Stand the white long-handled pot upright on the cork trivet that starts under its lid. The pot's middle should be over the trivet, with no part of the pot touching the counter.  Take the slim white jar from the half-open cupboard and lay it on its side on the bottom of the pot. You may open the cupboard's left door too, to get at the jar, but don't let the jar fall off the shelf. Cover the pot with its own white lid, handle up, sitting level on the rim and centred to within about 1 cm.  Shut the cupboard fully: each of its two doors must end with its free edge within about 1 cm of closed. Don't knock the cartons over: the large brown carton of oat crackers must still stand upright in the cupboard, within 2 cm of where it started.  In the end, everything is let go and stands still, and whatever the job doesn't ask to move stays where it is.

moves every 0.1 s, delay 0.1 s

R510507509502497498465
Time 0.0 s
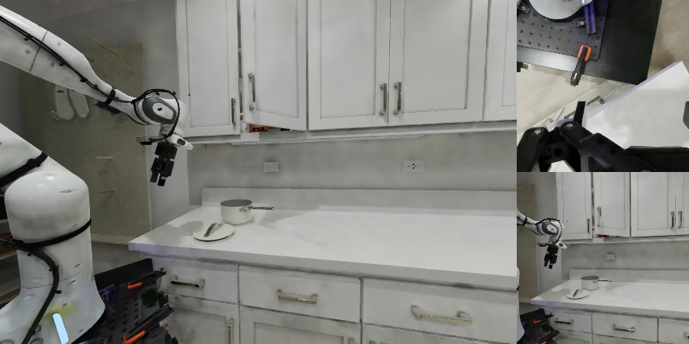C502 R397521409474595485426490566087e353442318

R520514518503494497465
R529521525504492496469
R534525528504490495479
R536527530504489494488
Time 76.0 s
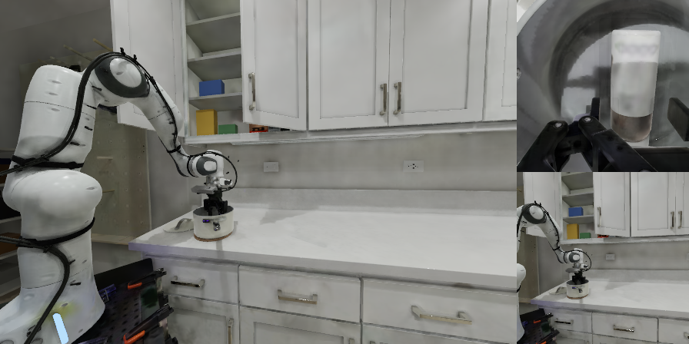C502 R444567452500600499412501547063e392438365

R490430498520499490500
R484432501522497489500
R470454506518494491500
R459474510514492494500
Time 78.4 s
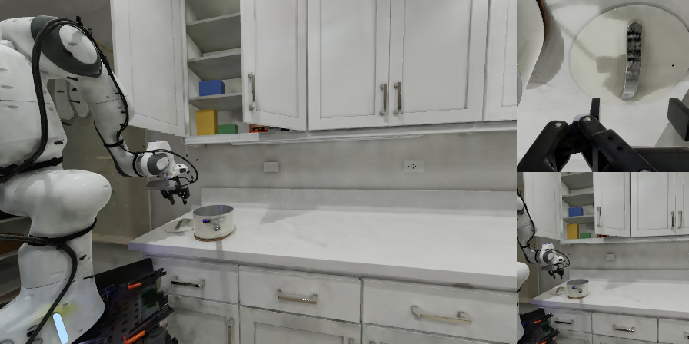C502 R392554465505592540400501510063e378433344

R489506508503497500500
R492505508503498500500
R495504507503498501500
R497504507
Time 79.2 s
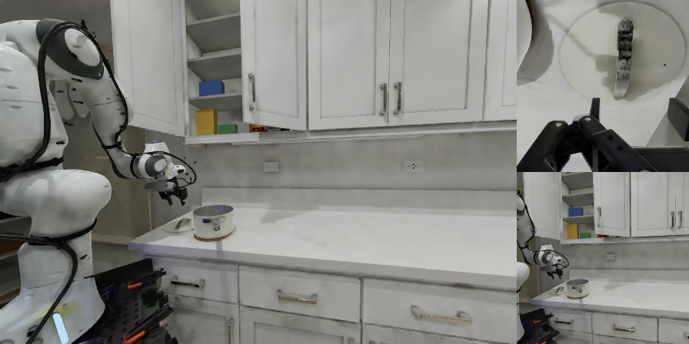C502 R389555466503591542400500507063e378433346

R500503504
R500502502
hold
hold
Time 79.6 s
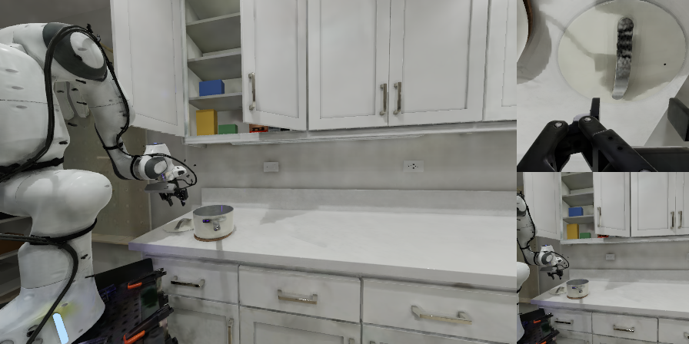C502 R389556467503590543400500507063e378433347

R500498501
R500498501
R500498501
R500498501
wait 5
R500513506500500500489
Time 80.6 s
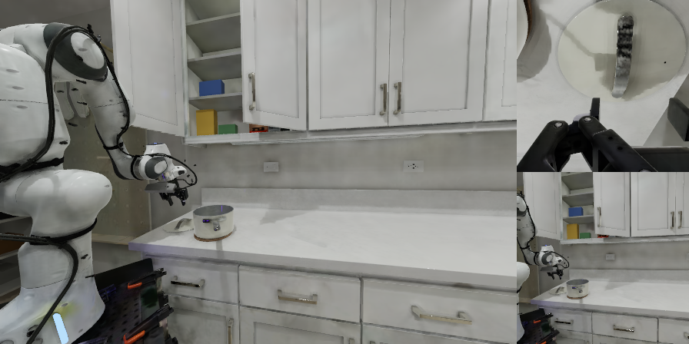C502 R389555468503590543400500507063e378433348

R501527512499500500489
R502537518500500500492
R502546524
R502548526
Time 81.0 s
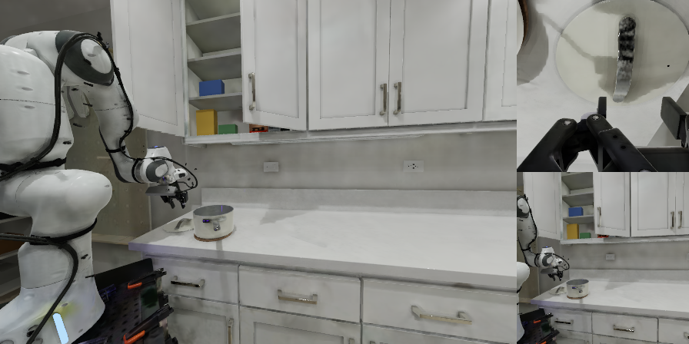C502 R390562470503590543400500507052e379435356

R502545525
R502534520
R501528518
R501522515
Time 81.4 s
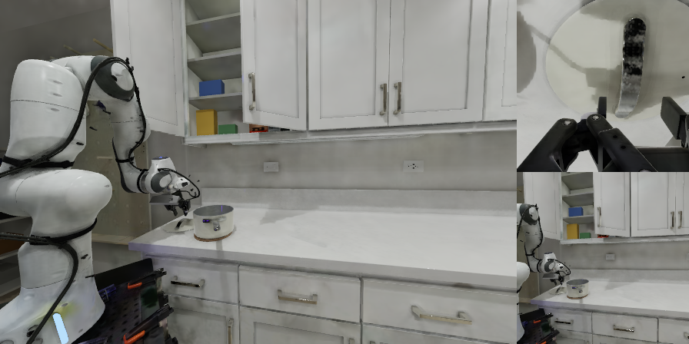C502 R390573475503591542400500507052e381438369

R501519513
R501516511
R501514509
R500513508
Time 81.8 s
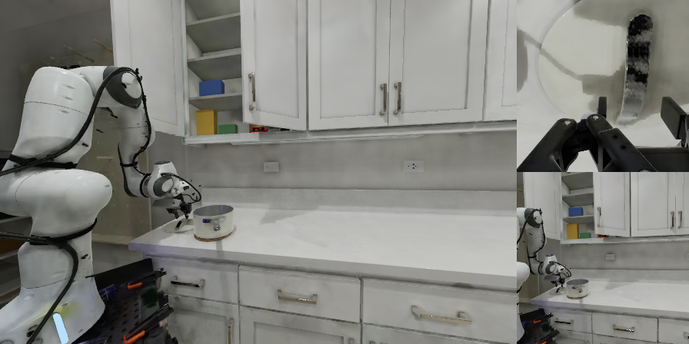C502 R390577478503590542400500507052e382440375

R500512508
R500512508
R500512507
R500511507
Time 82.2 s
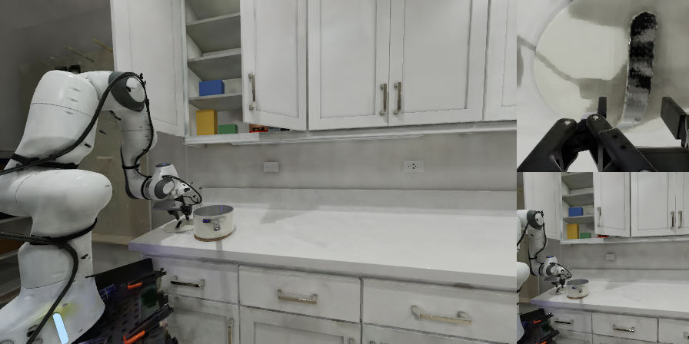C502 R390580479503590542400500507052e382442379

R500509505
R500506504
R500504503
R500503502
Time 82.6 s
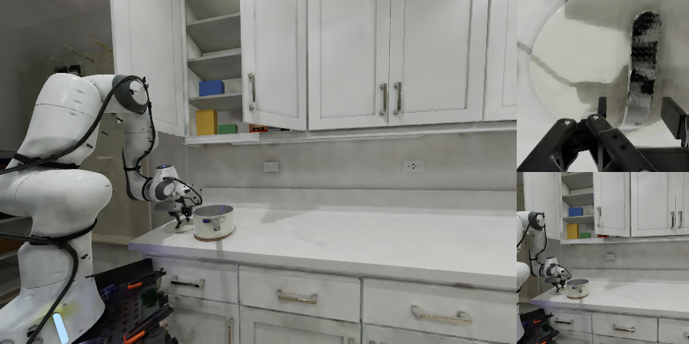C502 R390581480503591542400500507052e382443381

R500503502
R500503502
R500503501
R500502501
hold
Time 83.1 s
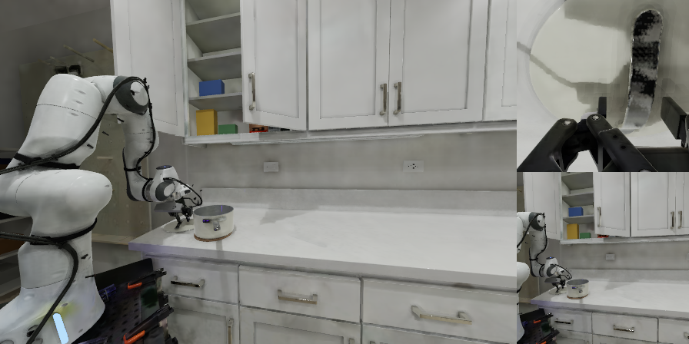C502 R390582480503590543400500507052e382443381

hold
hold
hold
hold
R500500500500499500460
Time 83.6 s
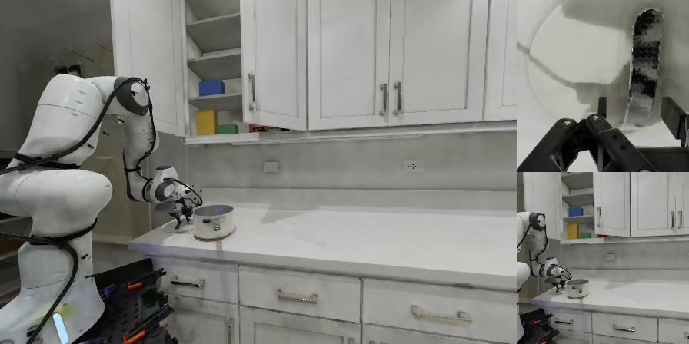C502 R390582480503590543400500507052e382443382

R500500500499499500460
R500500500500500500460
R501500499499500500461
R501500499499500500471
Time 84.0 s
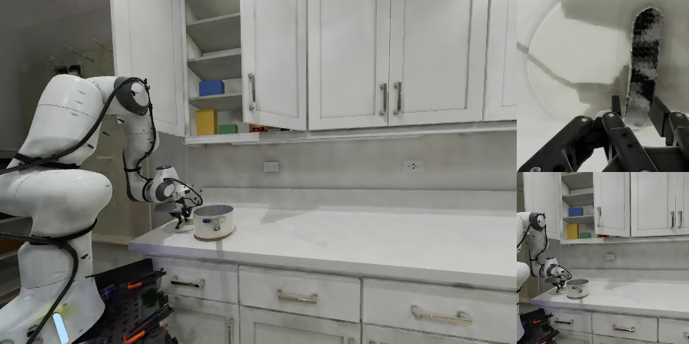C502 R390582481503590543400500506022e382443382

R501500499499500500478
R501500499499500500478
R500500499499500500478
hold
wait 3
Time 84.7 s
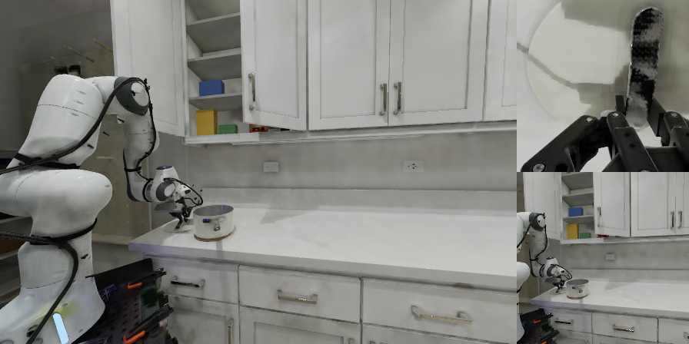C502 R390582481503590543400500506022e382443382

hold
hold
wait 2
R499483498
R499467498
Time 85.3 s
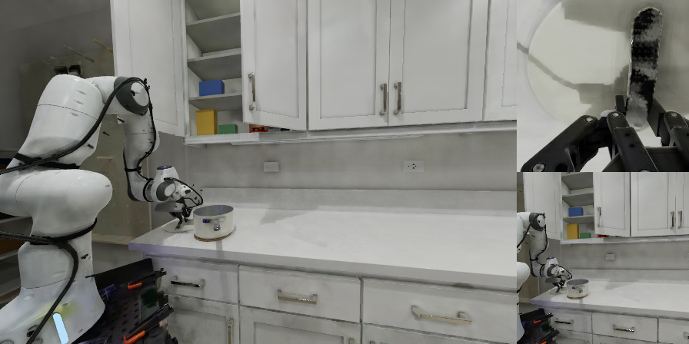C502 R391582481503591542400500506022e382442380

R500450499
R500434501502501500490
R503423502504504500490
R506419500504508500490
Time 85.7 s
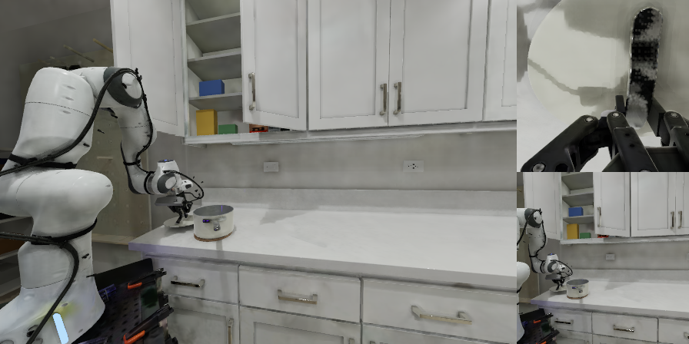C502 R391570480503592540400501506022e381439371

R513417497504514500490
R519416495504519500490
R529419491504524500490
R537424488504526500490
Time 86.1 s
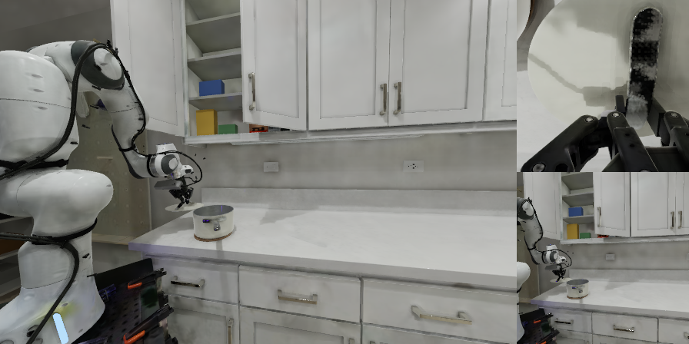C502 R397550479509592539402501521022e380434355

R541441484504524500490
R541458482504520499490
R538472482503517499490
R537484480503514499490
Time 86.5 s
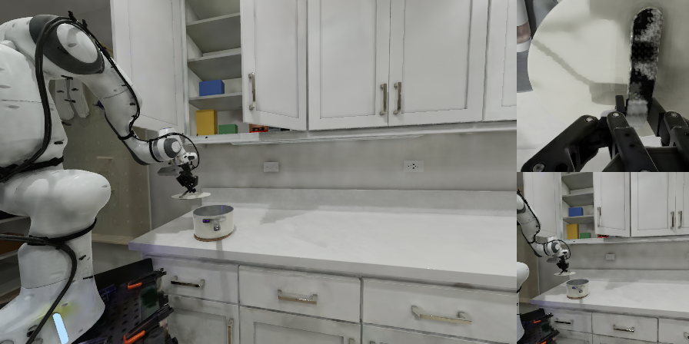C502 R410537473518591536409501542022e379433343

R536492478503513500490
R533496478504511499490
R534497477504511499490
R535497477504510499490
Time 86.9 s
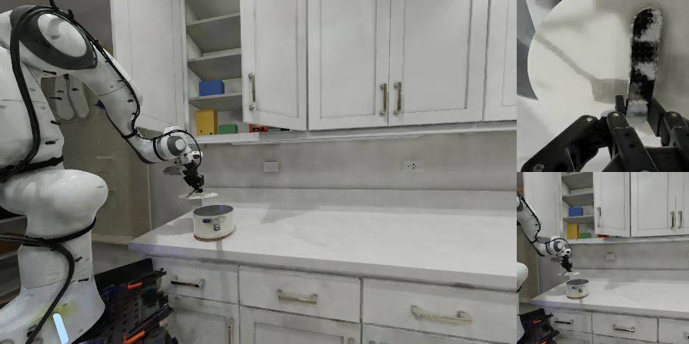C502 R422538466522592532415502553022e379433340

R533496480505510499490
R535496480505510499490
R536496480505510498490
R534496482506509498490
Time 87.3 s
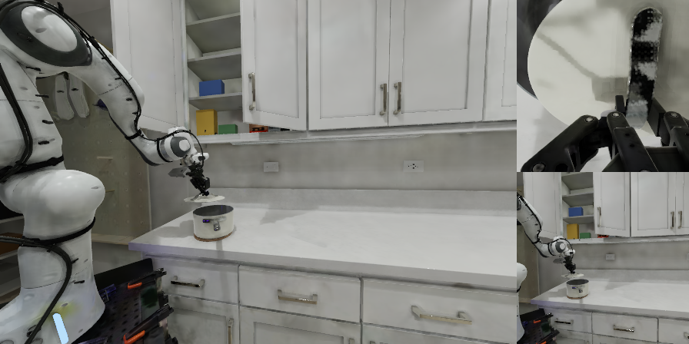C502 R433540458525592529421502561022e379433339

R531501484506508498490
R527505488506507498490
R520505493506505498490
R512509500506503498490
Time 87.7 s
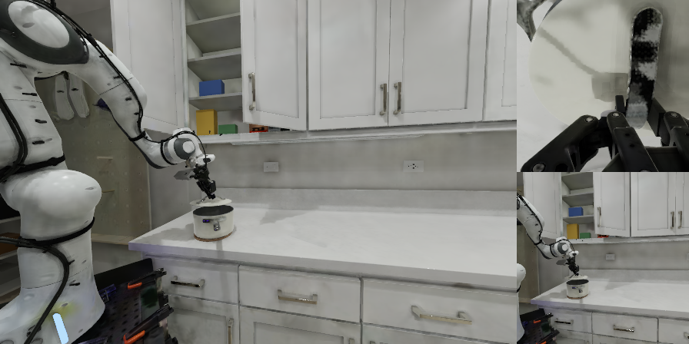C502 R442544451528592527426503567022e379433339

R506511505506502498490
R502510509506501499490
R501509510505501499490
R501506511505500499490
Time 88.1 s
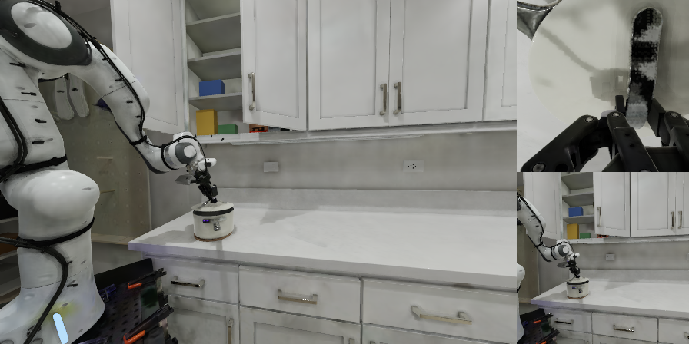C502 R444548449528592527427502568022e380433341

R501504511505500498490
R501502511505500498490
R500501511505500498490
R500500511506500499490
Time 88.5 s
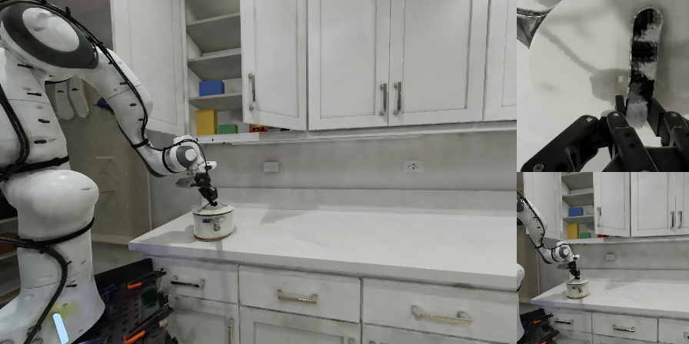C502 R444551449529592527427503568022e381433343

R500499511506500499490
R500500510505500499490
R500501510505500499490
R500502510505500499490
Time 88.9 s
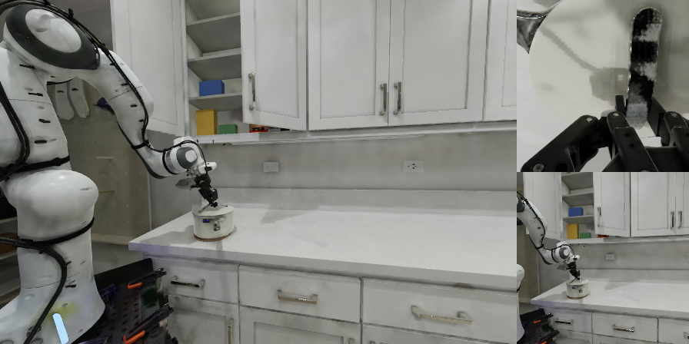C502 R444552450529592527427502569022e382433344

R500502510504500499490
R499501510504500499490
R499501509504500499490
R499501509504500500490
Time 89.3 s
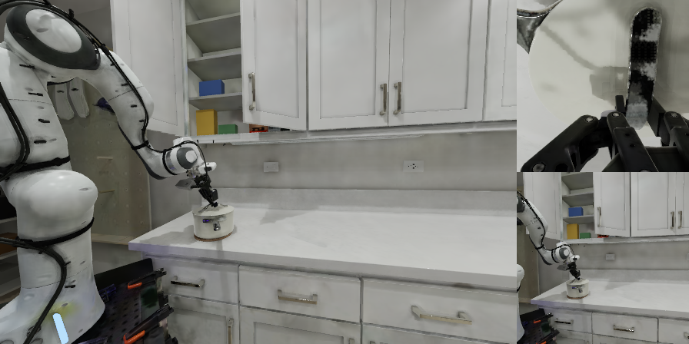C502 R444552450529591528427502569022e382433344

R499501509504500500490
R499501508503500500490
R499501508
R499501506
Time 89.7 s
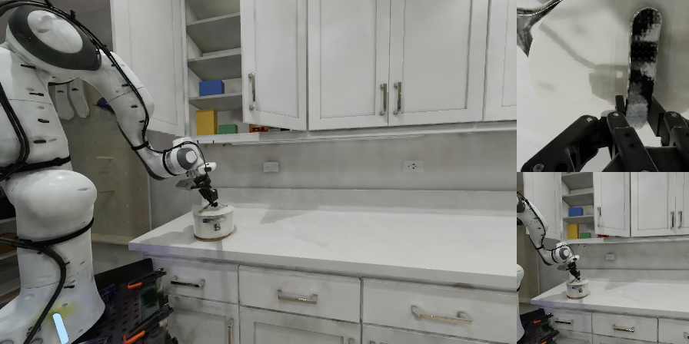C502 R444552451530591530427501569022e382433345

R499501504
R499501502
R499501502
R499501502
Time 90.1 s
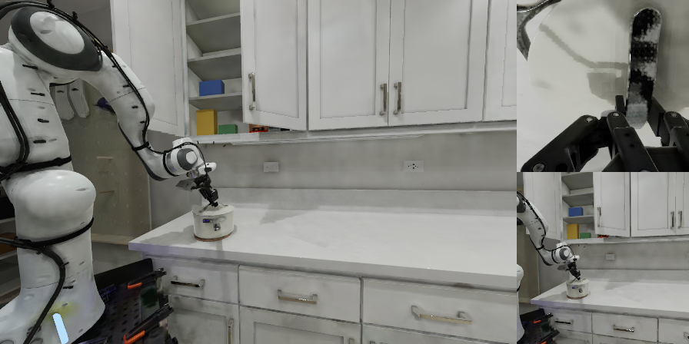C502 R444552452530590531427500569022e382433345

R499501502500500500524
R499501501500500500524
R500501500500500500524
R501500499500500500515
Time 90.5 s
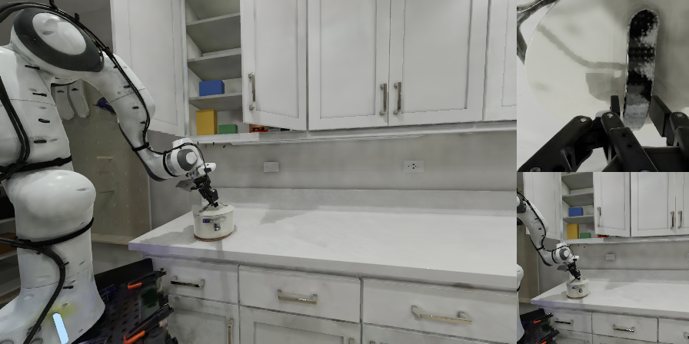C502 R443553453529590531427500569040e382433346

R502498498500500499506
R502497498
R502497498
R501497499
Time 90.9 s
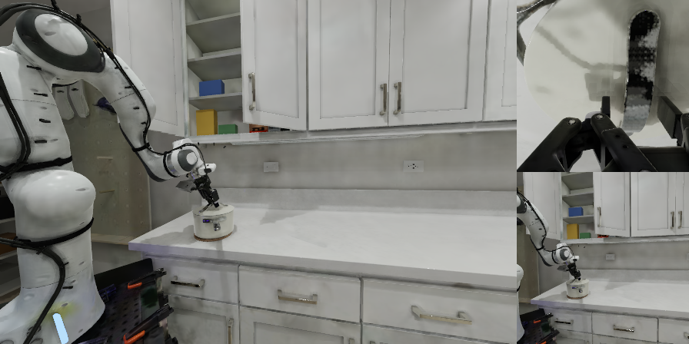C502 R444553452530590531427500569046e382433346

R500498499
R499498499
R499499499
R499499499
R499499498
R499499498
R493482493
R486465487
R471463489500498498500
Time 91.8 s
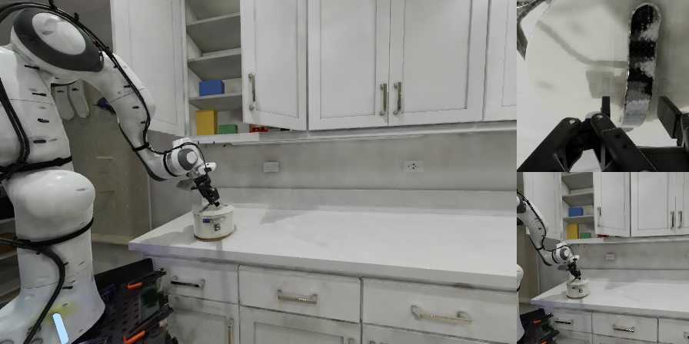C502 R444550452531590532428500569046e380433343

R457466492500496496500
R449476495501495495500
R447487498501496494500
R449493500501496492500
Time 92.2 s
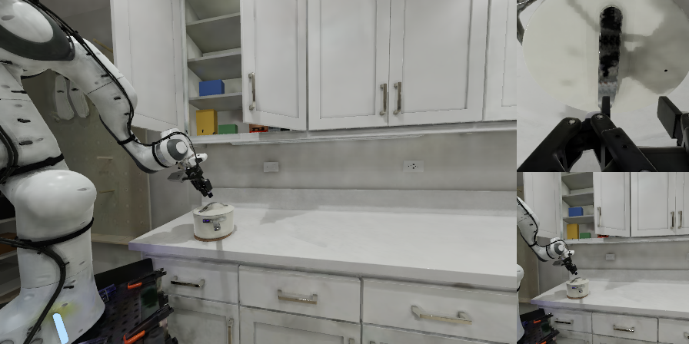C502 R432539453534587536425503566046e372434334

R451497502501496491500
R465499500500498493500
R468498501501498493500
R467496503501498492500
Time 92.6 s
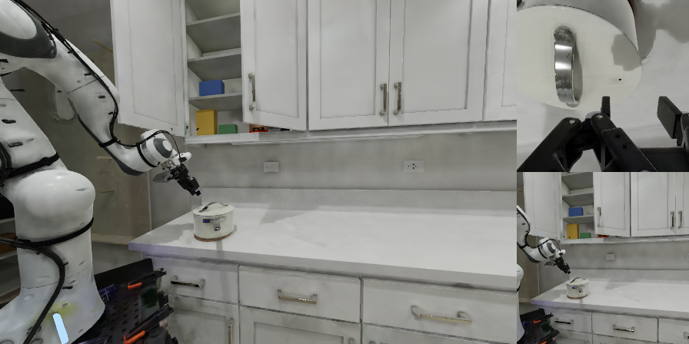C502 R418538456539583539422508562046e365435330

R462495506501497491500
R469496504501498492500
R468496504501498492500
R467495505502498491500
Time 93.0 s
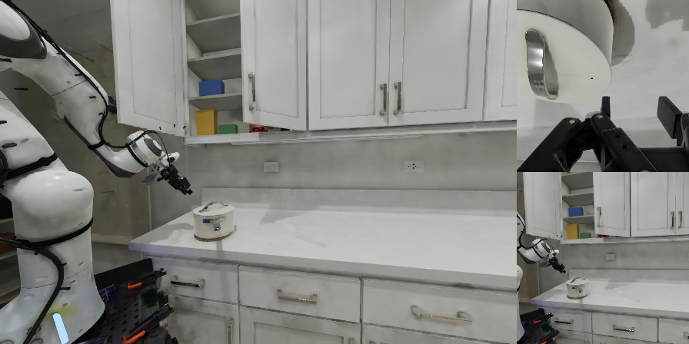C502 R406537459544579542421513559046e360437329

R462494508502498490500
R470494506501499492500
R470490508502498492500
R468487511503498491500
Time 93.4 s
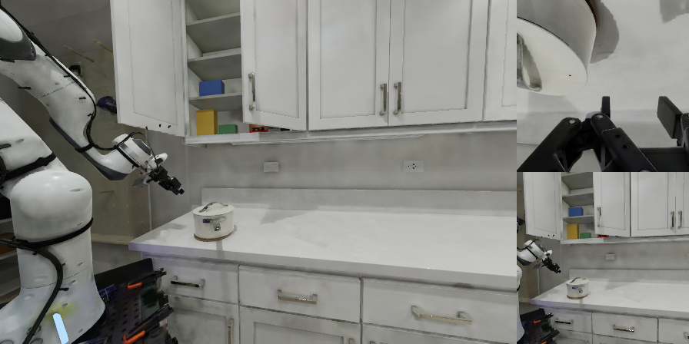C502 R395537460549574545420518557046e355438327

R462485513504497490500
R469487511503498492500e493503498
R469483511504499492500e494503495
R467478511505499492500
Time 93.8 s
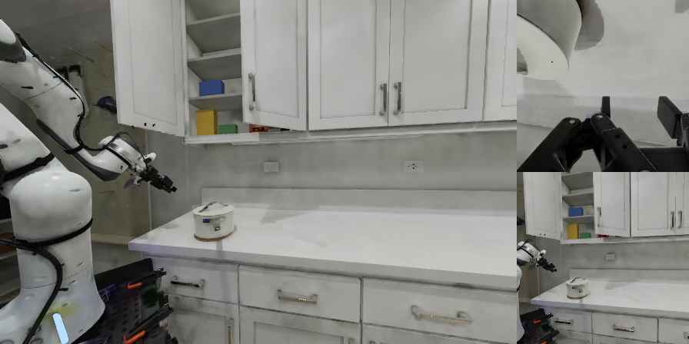C502 R385534463554568550420523556046e351440326

R460475512506499492500
R465478509505499493500
R461466507508499492500
R457455507511499491500
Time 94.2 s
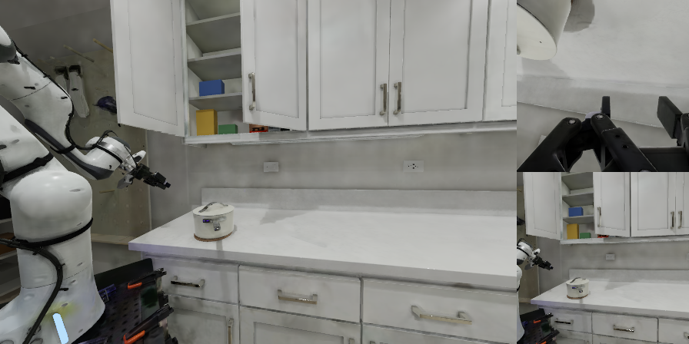C502 R375528466558561554421526556046e348442323

R456439505514500490500
R457428502517501490500
R464421498519502492500
R470419495519503493500
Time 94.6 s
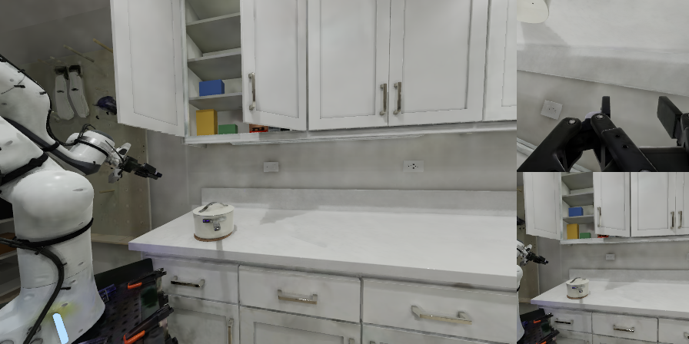C502 R363510468563545563424524560046e343446316

R475418492519503494500
R477419491519504495500
R478419491519504496500e481527474
R478420491519504496500e480527479
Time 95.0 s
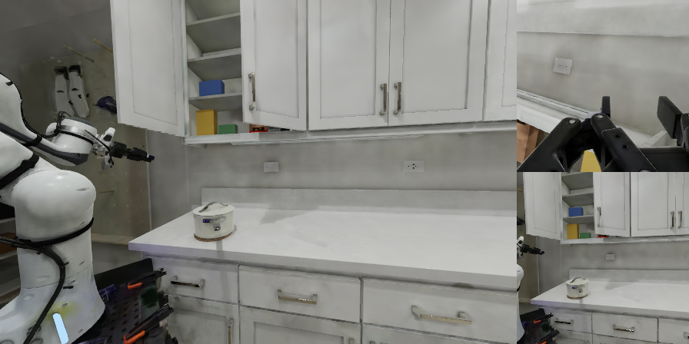C502 R357486467568527568427517566046e339453307

R478420491520504496500
R479420492520504497500
R479420492519504497500
R480419493519504496500
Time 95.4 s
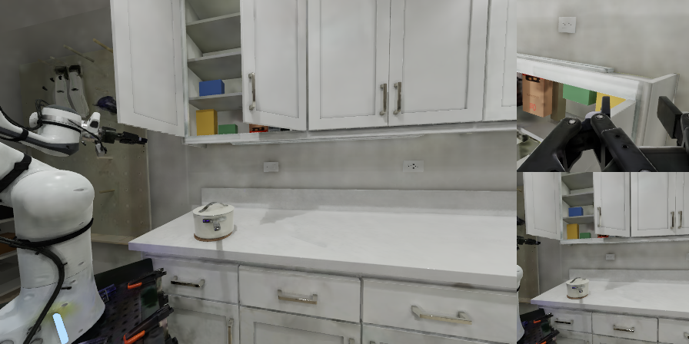C502 R351463464570510570429506570046e334460303

R485442495513503497500
R491465498508503499500
R496485499503502500500
R498493500
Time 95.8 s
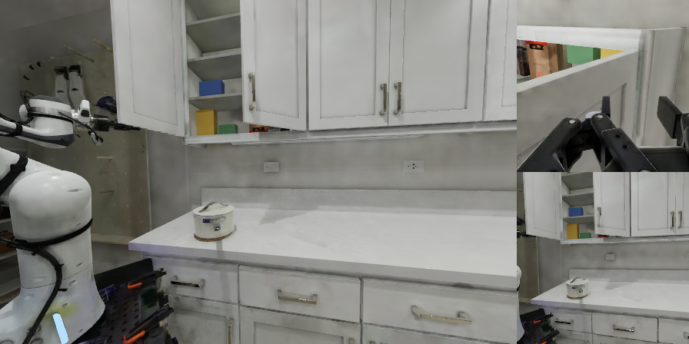C502 R347449463572500569431500572046e330464302

R499495500
R498495500
R498496500
R499498501
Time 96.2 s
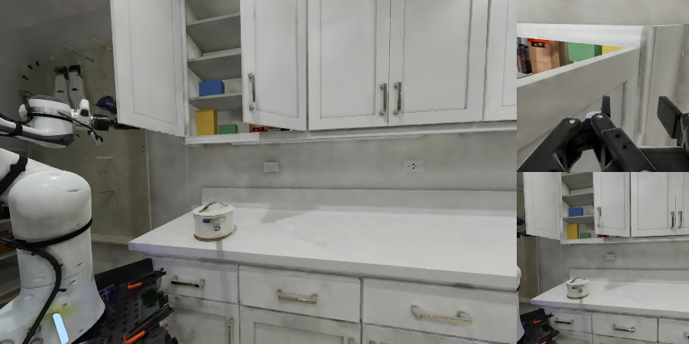C502 R347448462572499569431500572046e329464303

hold
R500501502
R500502502
R500503502
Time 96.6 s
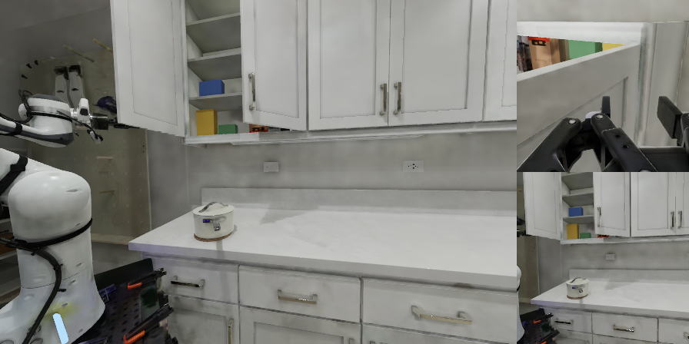C502 R347447463573499569431499573046e329464303

R500503501
R499503501
R499502501
hold
hold
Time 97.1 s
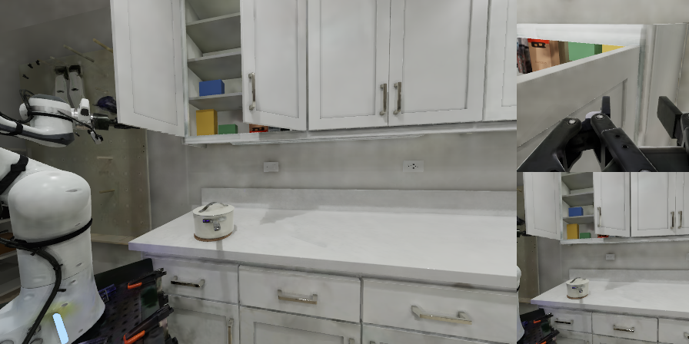C502 R347448463573500569431499573046e329463303

hold
hold
hold
R509500496500500500460
R518500494500500500460
